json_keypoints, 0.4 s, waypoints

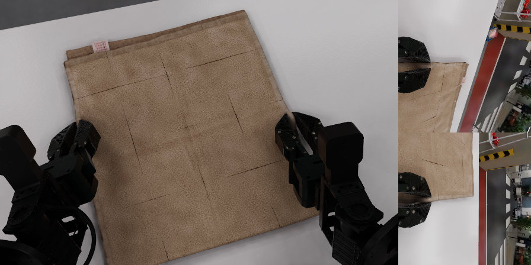R 509 -186 19, 89 0 -45, 1 -100 0, 10. L 567 145 23, 84 -18 -52, 1 -94 34, 9. Camera 153 44 837, 41 -9 -91, -22 -98 0
{"right": {"points": [401.6, -186.2, 73.3, 508.7, -170.9, 19.3, 508.8, -200.6, 19.3]}, "left": {"points": [466.4, 166.6, 85.6, 566.9, 131.5, 28.4, 566.5, 159.1, 18.2]}}

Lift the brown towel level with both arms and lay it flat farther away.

{"right": {"points": [401.7, -186.4, 73.0, 508.7, -175.9, 18.9, 508.9, -195.9, 19.0]}, "left": {"points": [464.7, 165.4, 83.7, 564.6, 134.0, 24.1, 564.3, 152.8, 17.2]}}
